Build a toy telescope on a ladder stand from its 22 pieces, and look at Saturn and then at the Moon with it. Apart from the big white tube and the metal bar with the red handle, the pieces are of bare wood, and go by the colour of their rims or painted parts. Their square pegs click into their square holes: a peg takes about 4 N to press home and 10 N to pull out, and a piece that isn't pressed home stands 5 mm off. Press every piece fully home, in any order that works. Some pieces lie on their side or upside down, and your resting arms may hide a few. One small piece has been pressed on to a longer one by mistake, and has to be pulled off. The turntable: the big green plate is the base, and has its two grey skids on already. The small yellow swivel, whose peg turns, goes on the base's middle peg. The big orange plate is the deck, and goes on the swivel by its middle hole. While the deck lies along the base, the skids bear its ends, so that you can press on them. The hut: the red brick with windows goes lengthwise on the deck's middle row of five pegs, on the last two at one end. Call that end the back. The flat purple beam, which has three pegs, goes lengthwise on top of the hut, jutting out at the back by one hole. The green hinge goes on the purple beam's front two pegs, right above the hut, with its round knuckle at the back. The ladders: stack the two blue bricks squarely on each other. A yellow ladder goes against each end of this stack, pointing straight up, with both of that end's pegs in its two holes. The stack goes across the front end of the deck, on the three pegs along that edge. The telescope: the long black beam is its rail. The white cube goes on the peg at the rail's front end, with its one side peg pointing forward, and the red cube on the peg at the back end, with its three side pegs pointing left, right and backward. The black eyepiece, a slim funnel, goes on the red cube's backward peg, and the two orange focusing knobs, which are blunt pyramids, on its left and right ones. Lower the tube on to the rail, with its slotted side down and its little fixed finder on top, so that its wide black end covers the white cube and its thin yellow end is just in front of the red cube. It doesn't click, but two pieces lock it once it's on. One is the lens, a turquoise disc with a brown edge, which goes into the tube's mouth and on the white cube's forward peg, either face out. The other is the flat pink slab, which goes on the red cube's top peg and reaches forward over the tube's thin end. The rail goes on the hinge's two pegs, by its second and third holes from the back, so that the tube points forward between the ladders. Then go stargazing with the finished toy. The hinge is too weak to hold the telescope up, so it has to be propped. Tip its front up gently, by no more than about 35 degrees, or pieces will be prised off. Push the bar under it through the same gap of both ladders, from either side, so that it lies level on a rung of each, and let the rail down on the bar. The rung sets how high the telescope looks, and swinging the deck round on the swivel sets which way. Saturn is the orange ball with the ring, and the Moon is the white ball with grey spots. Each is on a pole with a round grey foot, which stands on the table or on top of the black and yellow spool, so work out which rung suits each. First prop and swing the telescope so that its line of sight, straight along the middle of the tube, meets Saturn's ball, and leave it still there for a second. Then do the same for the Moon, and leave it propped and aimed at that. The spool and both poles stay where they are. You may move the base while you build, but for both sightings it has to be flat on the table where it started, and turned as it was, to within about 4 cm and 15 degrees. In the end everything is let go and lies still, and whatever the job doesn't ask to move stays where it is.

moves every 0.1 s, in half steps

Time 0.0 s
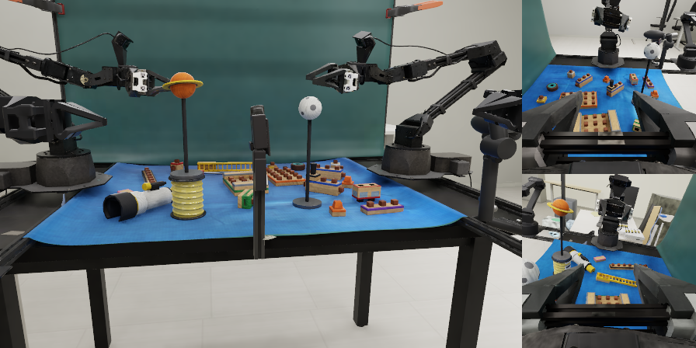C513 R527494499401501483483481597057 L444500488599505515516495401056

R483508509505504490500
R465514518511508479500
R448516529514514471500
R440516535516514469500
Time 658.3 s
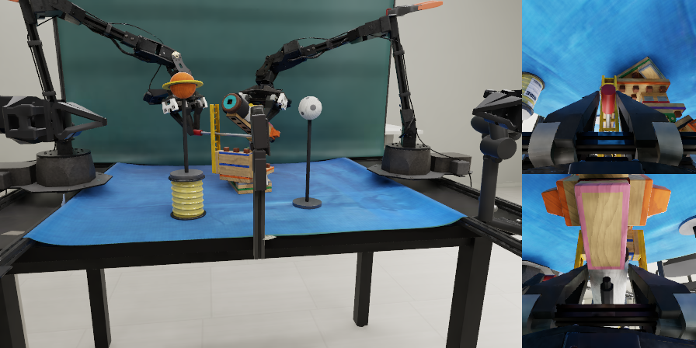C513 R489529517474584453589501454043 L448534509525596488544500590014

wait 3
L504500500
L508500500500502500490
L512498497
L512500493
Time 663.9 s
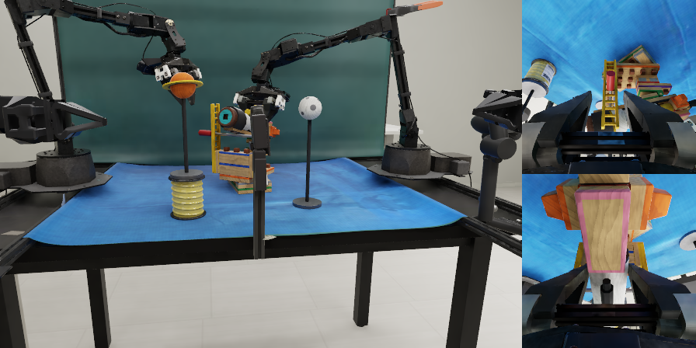C513 R489531515481593468589502454043 L443513511524596487545501590033

R492502498510476497490 L502488504
R490502499506466498490 L502492502
R490502499504458498490
R490502499502456498490
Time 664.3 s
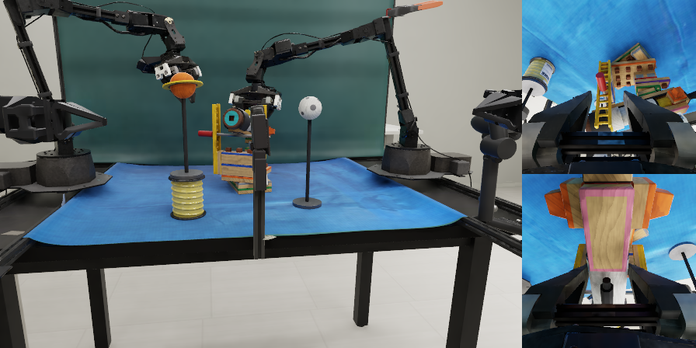C513 R487531515488594467596502472043 L444512512525596488544500590033

R492502500502456498490
R490502501502456500490
R490500501502456500490
R492502502502458498490
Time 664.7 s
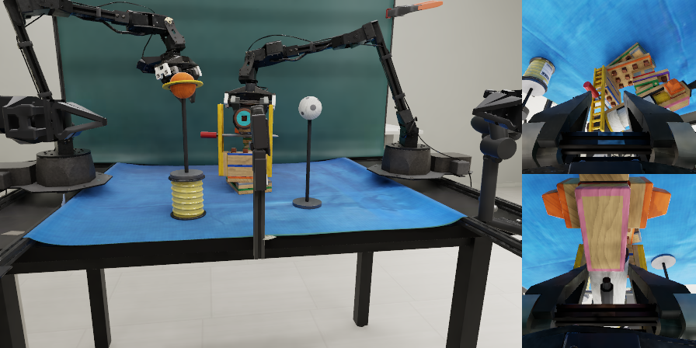C513 R485531515497594465600503498043 L444512512525596488544500590033

R492502500502458498490
R492502498502458498490
R492502496502458498490
R492502496502458498490
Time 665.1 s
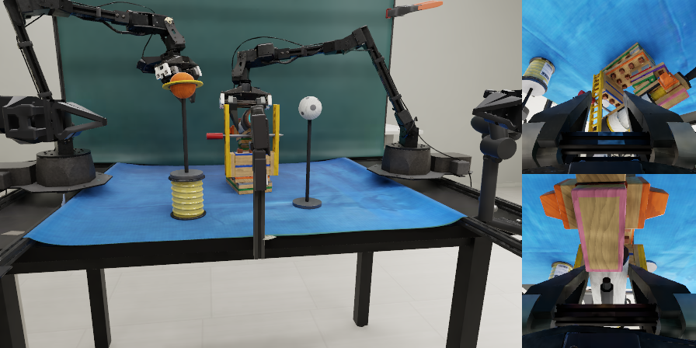C513 R484531515506594465597503523043 L444512512525596488544500590033

R492502496502460500490
R492502496502462500490
R492502496502462498490
R494502496504464498490
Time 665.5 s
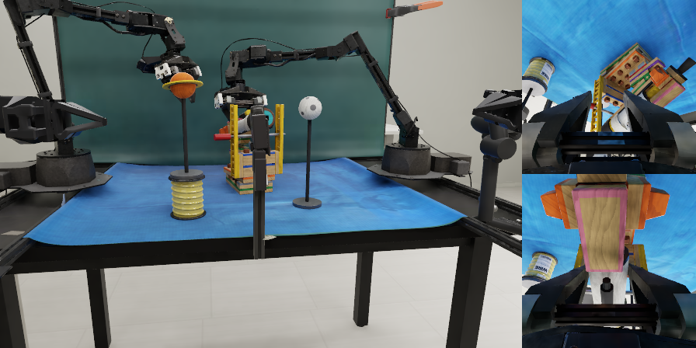C513 R482531514513593467590503544043 L444512512525596488544500590033

R494500494504466500490
R494500496504466500490
R494502496502470498490
R496502494502470498490
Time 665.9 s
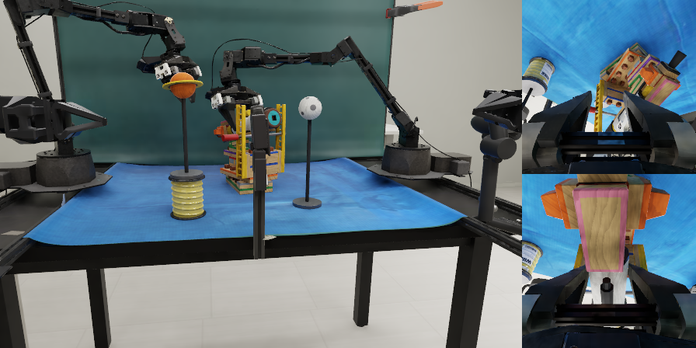C513 R481531514519593470580503561043 L444512512525596488544500590033

R498502496502482500490
R500504496502490500490
hold
hold
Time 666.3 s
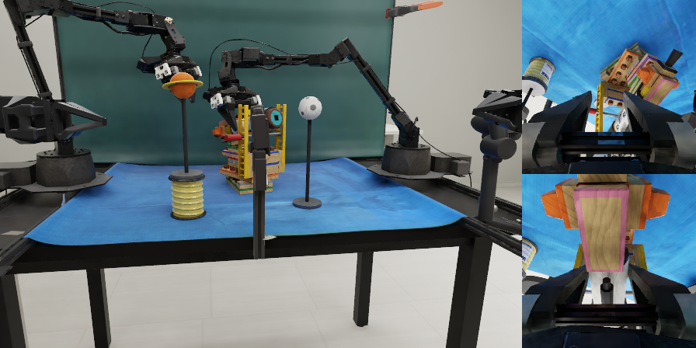C513 R481531514520594471577503564043 L444512512525596488544500590033

R500502498502496498515
R500502498502496500515
R500500498502498500510
R498496498
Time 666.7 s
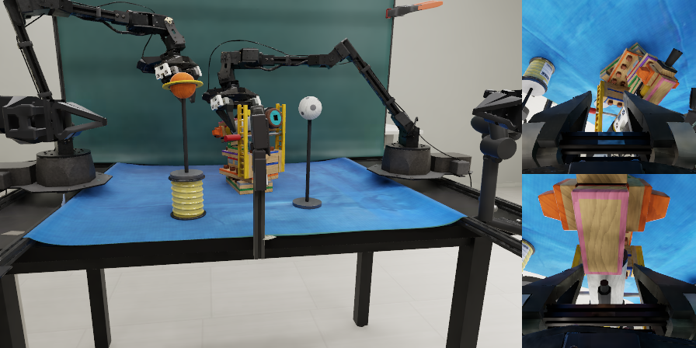C513 R481532514521594472576502565055 L444512512525596488544500590033

R500496498
R500496498
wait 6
R500496498
hold
R500494500
R500496500
hold
hold
hold
hold
R496490502
R494484504
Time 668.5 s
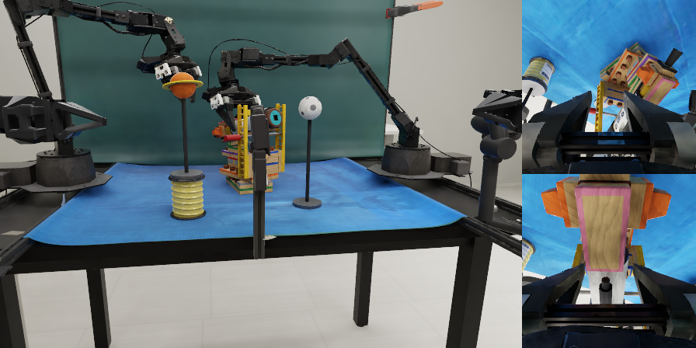C513 R481531514521594473575502566055 L444512512525596488544500590033

R492476506
R491478510
R491480512
R489486513
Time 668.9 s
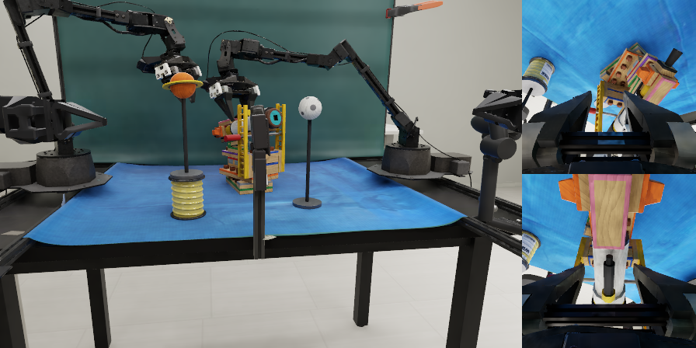C513 R480523514519594473575504566055 L444512512525596488544500590033

R489482517
R489478519
R491488518
R495504518
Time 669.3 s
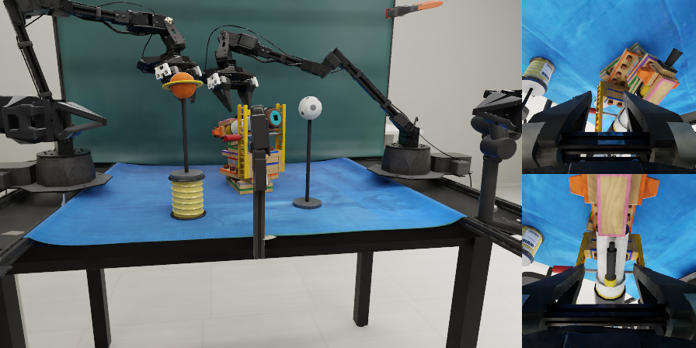C513 R479518515520594473574503567055 L444512512525596488544500590033

R497516516
R497520512
R497520510
R499518510
R499516510
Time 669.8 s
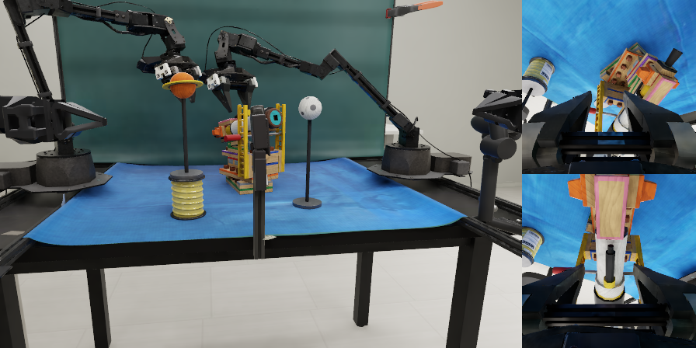C513 R479518516520594473575503566055 L444512512525596488544500590033

R498512506
R500508502
hold
hold
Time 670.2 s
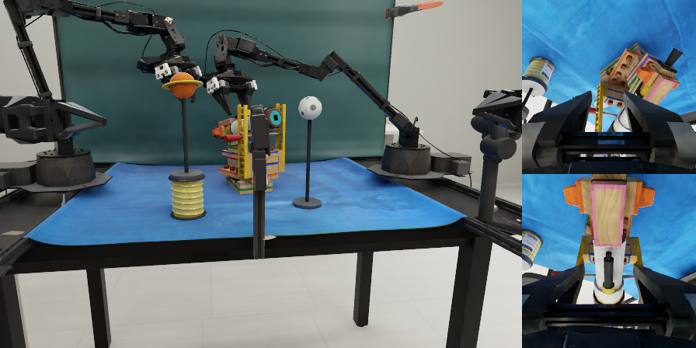C513 R478520516521594472575502566055 L444512512525596488544500590033

hold
R500496498
hold
hold
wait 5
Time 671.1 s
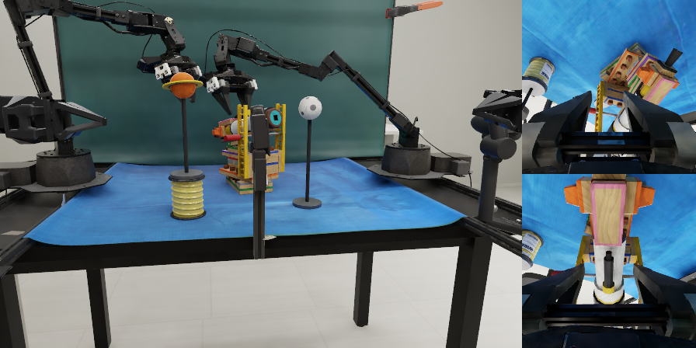C513 R478520516521594472575502566055 L444512512525596488544500590033

hold
hold
hold
hold
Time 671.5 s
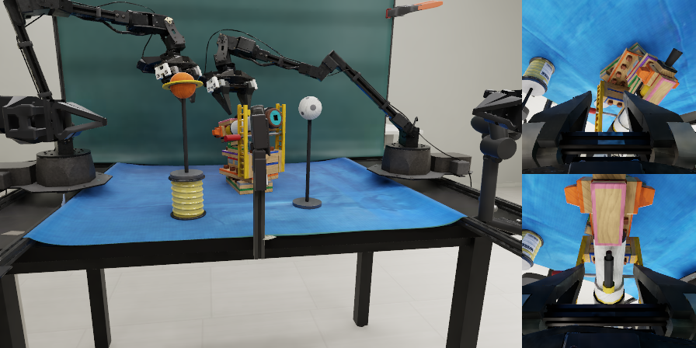C513 R478520516521594472575502566055 L444512512525596488544500590033

hold
hold
hold
hold
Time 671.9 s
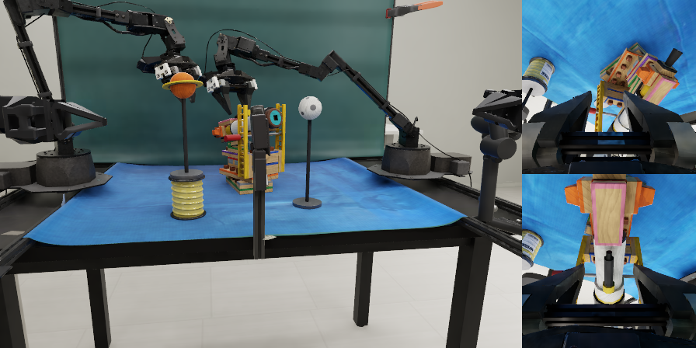C513 R478520516521594472575503566055 L444512512525596488544500590033

hold
hold
hold
hold
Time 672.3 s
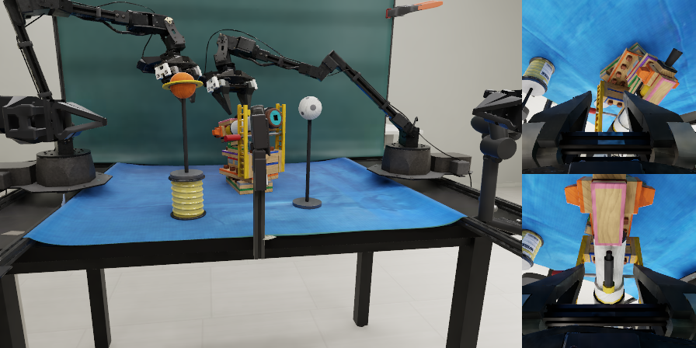C513 R478520516521594472575503566055 L444512512525596488544500590033

done
